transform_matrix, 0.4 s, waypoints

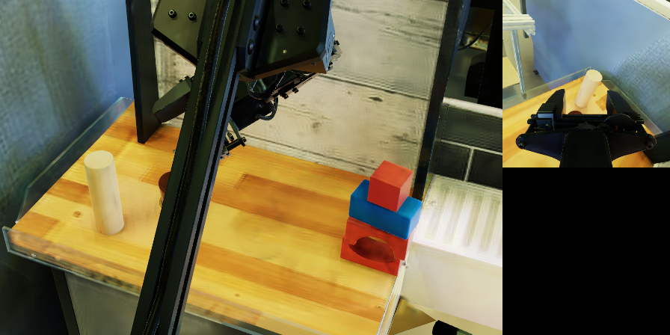R 334 171 115, -62 66 -43, 60 75 29, 50. Camera -144 -138 534, 70 33 -64, 43 -90 0
matrix: -0.513 0.599 -0.615 0.334 0.080 0.747 0.660 0.171 0.855 0.289 -0.431 0.115; gripper: 0.050

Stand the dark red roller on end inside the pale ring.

matrix: -0.524 0.595 -0.609 0.332 0.099 0.753 0.650 0.172 0.846 0.280 -0.454 0.123
